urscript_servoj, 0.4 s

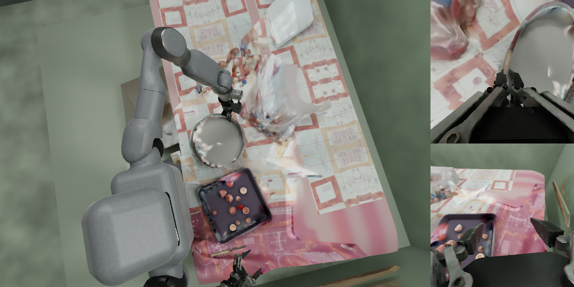R joints -131 59 71 136 38 -20 -17, 302 -330 254, 78 23 -58, 30 -95 2, 88. L joints -56 -27 138 -93 -87 15 28, 365 360 110, 9 -41 -91, -57 -77 29, 6. Camera 210 59 1336, 4 15 -99, 97 -23 0
servoj([-2.2898, 1.0357, 1.2416, 2.3718, 0.6669, -0.3456, -0.3034]) # right
rq_move(0) # right
servoj([-0.9860, -0.4694, 2.4046, -1.6293, -1.5124, 0.2622, 0.4930]) # left
rq_move(238) # left

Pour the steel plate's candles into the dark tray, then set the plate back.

servoj([-0.8363, -0.4046, 2.3582, -1.4868, -1.5585, 0.2210, 0.5944]) # left
rq_move(255) # left
